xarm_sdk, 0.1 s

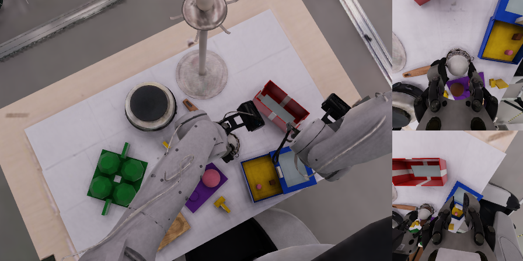R 218 -280 105, 8 -23 -97, -94 -35 0, 20. L 319 -117 44, -5 -31 -95, -100 0 5, 47. Camera 230 20 1024, 16 -8 -98, -46 -89 0
right.set_servo_cartesian([218.1, -279.8, 104.8, 179.9, -14.1, -69.8])
right.set_gripper_position(140)
left.set_servo_cartesian([319.0, -117.0, 43.5, 177.0, -18.1, -88.9])
left.set_gripper_position(332)

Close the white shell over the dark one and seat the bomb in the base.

right.set_servo_cartesian([218.2, -279.8, 104.7, 179.9, -14.1, -69.8])
right.set_gripper_position(139)
left.set_servo_cartesian([318.8, -117.2, 40.5, 177.1, -18.0, -88.9])
left.set_gripper_position(294)
